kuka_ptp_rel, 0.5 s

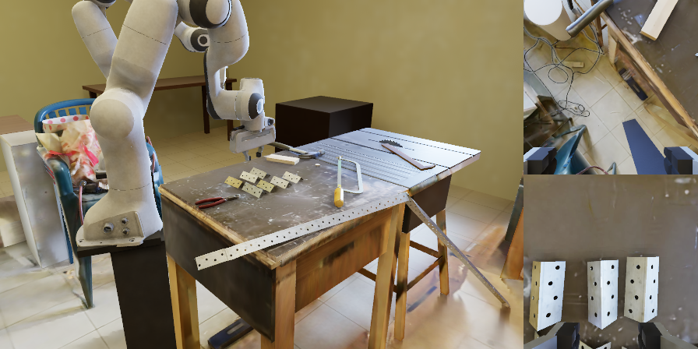R joints -8 25 37 -134 -33 153 -14, 432 -5 94, 2 2 -100, 91 42 3, 41. L joints -2 -20 15 -147 7 128 68, 404 369 290, 0 0 -100, -28 -96 0, 77. Camera 42 -1251 521, 30 88 -36, 95 -32 0

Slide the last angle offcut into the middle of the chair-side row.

R: PTP_REL {A1 -13.13, A2 -11.62, A3 8.57, A4 3.34, A5 17.28, A6 -11.97, A7 -19.40}
R: GRIP(77.6)
L: GRIP(77.9)
